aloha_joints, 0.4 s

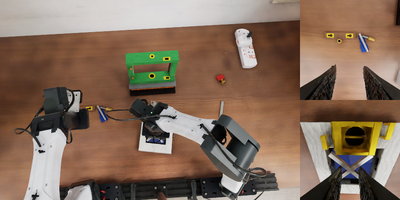R joints 49 109 67 -46 0 59, 217 5 31, 0 2 -100, -16 -99 -2, 28. L joints 8 72 51 -50 2 7, 267 281 142, 35 1 -94, 1 -100 0, 48. Camera 27 34 909, 36 -2 -93, -6 -100 -1
[0.136, 1.250, 0.894, -0.871, 0.034, 0.126, 0.53, 0.852, 1.908, 1.161, -0.809, -0.003, 1.021, 0.31]

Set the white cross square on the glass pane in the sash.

[0.136, 1.250, 0.894, -0.871, 0.034, 0.126, 0.53, 0.849, 1.908, 1.154, -0.810, 0.015, 1.020, 0.23]
